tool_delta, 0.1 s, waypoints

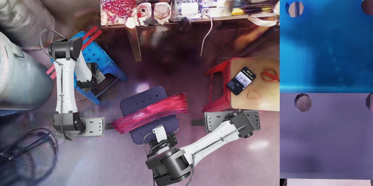R 41 1148 -81, -13 95 27, 93 2 37, 98. L -366 1135 258, -27 93 24, 76 5 65, 98. Camera 823, -7 99 16, 100 7 0

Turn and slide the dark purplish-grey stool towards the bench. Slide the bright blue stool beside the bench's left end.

R563514510500513492501 L579510509490513505500
